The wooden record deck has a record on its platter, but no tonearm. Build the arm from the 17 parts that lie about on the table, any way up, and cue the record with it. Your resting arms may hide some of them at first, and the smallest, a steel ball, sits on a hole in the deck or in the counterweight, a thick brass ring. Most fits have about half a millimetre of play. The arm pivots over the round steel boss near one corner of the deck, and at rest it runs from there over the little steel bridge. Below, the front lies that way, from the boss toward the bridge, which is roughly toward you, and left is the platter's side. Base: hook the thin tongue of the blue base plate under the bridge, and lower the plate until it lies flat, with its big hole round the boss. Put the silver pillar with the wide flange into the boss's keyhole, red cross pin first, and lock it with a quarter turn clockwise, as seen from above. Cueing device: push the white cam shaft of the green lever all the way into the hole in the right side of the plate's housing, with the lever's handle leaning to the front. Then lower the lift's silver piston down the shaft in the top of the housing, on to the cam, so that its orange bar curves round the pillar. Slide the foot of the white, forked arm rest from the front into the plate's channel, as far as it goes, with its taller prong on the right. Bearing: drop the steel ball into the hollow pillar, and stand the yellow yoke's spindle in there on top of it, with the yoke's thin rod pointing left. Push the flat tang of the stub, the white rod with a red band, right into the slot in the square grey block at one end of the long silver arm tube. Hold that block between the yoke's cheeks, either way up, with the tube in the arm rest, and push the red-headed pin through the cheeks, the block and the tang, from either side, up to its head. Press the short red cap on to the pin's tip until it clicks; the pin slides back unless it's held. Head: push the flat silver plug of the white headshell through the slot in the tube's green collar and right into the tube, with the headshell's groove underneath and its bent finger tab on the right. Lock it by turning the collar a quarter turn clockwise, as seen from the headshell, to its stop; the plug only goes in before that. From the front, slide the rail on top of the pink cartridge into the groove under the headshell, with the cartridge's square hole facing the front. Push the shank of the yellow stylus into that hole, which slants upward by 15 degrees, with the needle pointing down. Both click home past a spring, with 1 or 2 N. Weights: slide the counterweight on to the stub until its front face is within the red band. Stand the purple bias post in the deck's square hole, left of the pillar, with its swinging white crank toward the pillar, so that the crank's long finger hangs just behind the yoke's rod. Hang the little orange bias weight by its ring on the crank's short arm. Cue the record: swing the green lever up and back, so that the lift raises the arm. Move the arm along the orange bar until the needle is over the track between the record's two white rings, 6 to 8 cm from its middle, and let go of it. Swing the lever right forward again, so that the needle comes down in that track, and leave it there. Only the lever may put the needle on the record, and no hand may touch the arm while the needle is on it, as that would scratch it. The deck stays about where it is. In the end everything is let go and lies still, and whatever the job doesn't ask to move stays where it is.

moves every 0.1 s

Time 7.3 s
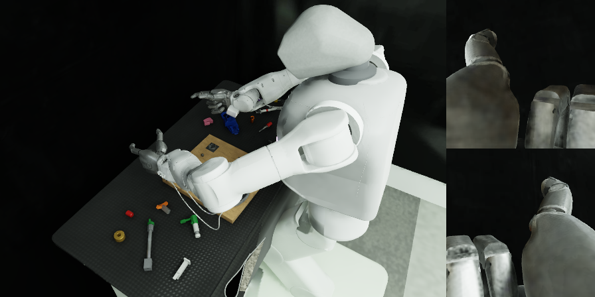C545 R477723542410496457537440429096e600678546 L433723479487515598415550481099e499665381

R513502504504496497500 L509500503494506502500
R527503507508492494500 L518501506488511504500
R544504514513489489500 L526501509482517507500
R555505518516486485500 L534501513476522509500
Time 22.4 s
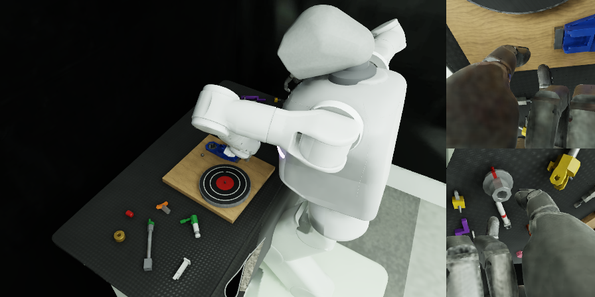C545 R592746591494598481581494441037e658651545 L526751486489599502496498600020e498639420

R487505494515486497500
R485506493518484497500
R490512495511491499500
R497517498503497500500
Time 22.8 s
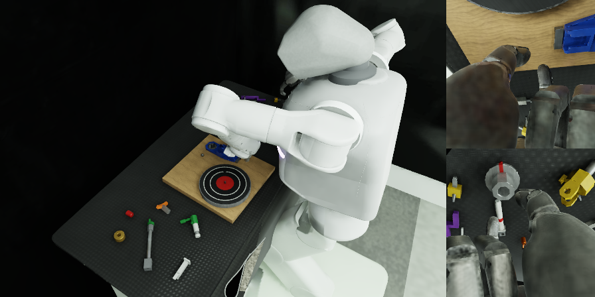C545 R588749589499600499589501454037e657651545 L526751486489599502496498600020e498639420

R499511499
R499503500
hold
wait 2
R501509501
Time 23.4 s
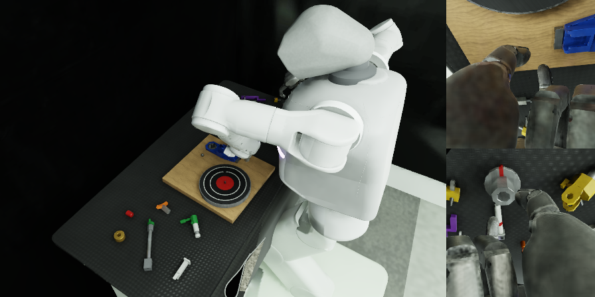C545 R588753589499600500590501456037e655652546 L526751486489599502496498600020e498639420

R501519501501501499500
R500517500
R500512499
R500508500
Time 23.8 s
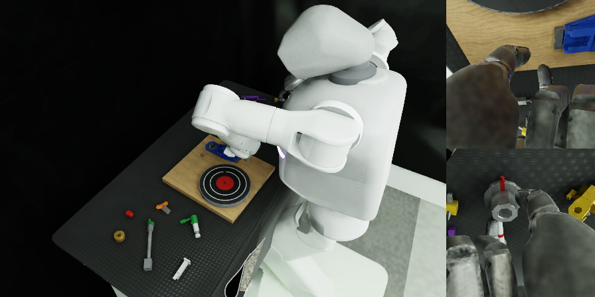C545 R588759589500600501589500455037e651653548 L526751486489599502496498600020e498639420

R499506500
R499503500
hold
hold
hold
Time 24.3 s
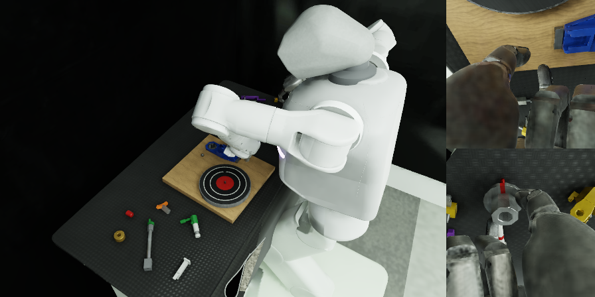C545 R588760589500600501589500455037e650654549 L526751486489599502496498600020e498639420

R500500500500500500462
R500500500500500500462
R500500500500500500477
R500500500500500500477
R500500500500500500477
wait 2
R500496500
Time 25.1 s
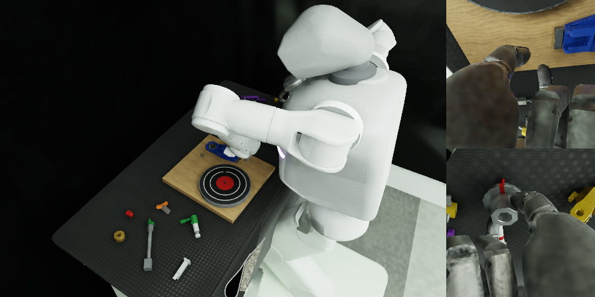C545 R588760589500600501589500455026e650653549 L526751486489599502496498600020e498639420

R500491500
R501485500
R501481500
R501482500
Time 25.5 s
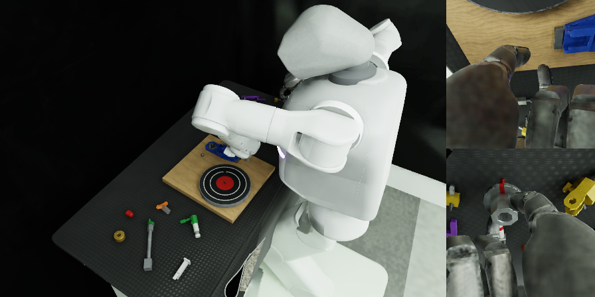C545 R588753589500600501589500455026e654652547 L526751486489599502496498600020e498639420

R500484500
R500491501
R501498501
hold
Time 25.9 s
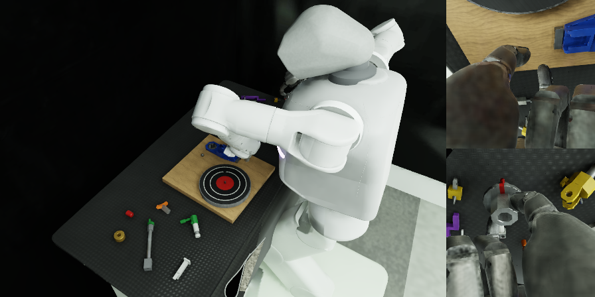C545 R588750589500600501589500455026e656651546 L526751486489599502496498600020e497639419

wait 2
R490500492498497501490 L499496492
R480499484496496503490 L498492484499501499500
R467498474495494504490 L496489478
R459498467494491504490 L496488473
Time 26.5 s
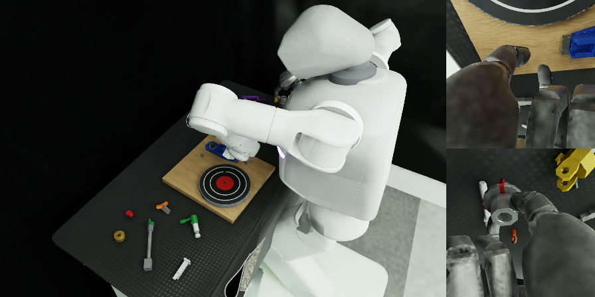C545 R577750581496600494592502462026e653652547 L526748478490599501497499600020e496635415

R453498463494490504490 L496490478501499501500
R451498460494490504490 L496492485e495496480
R450498460495490503490 L498496492e496501485
R450498460496490502490 L499499498
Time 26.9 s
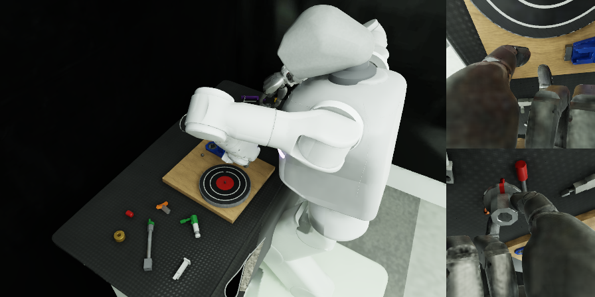C545 R556749564492599485597504476026e642655552 L524745472489599502496498600020e494633408

R449497459498490501490
R449497459499490500490
R449497459500490500490
R449498459501490500490 Le498505492
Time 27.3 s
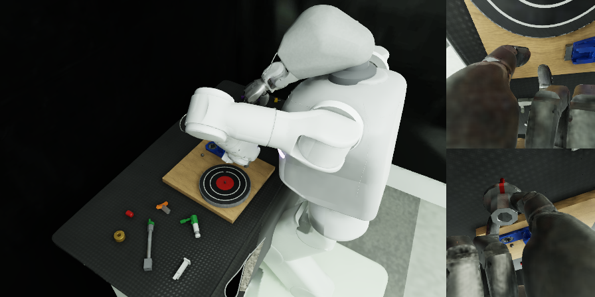C545 R534748547495598483599504490026e625658555 L524745472489599502497498600020e494633408

R450498459503490499490 Le498506491
R449497458504491499490
R449497458505491500490
R449497458506491500490
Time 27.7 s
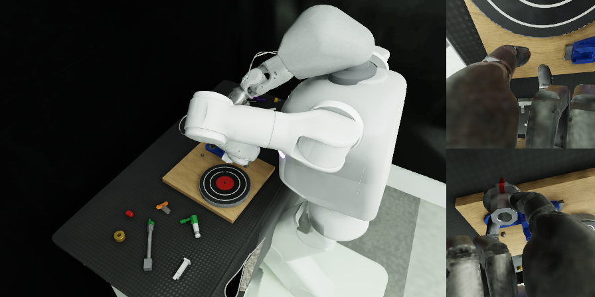C545 R512747530498599490600503504026e605661553 L524745472489599502496498600020e494634406

R451497459507492500490
R453497460507492500490 Le498506491
R464498468506494500490 Le498507491
R473500477505496500490
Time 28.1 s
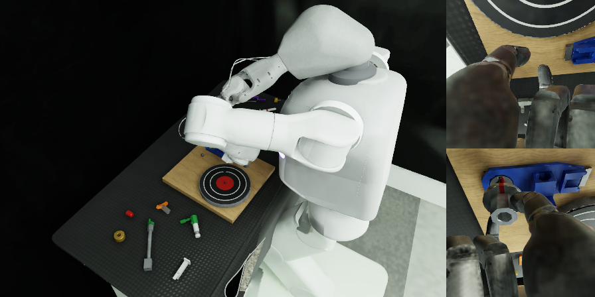C545 R495746516498600499599502514026e587662547 L524745472489599502496498600020e493635404

R486509489503498500490
R497516496
R501511499
R500502499
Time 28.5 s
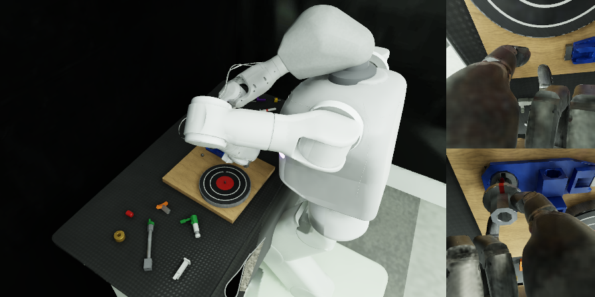C545 R493751514499600501599501515026e583664544 L524745472489599502496498600020e493635404

hold
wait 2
R500502500
R501504500
R502504499
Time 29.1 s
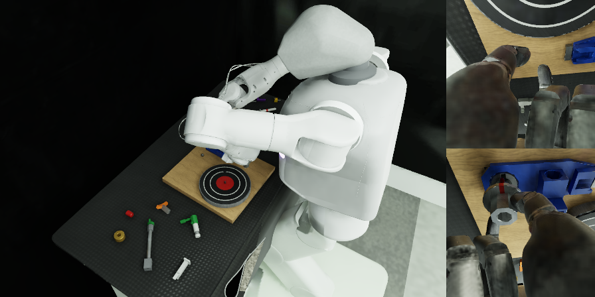C545 R493751514498600501599501515026e583665544 L524745472489599502496498600020e493636404

R501503500
R500503500
R500502500
R501502499
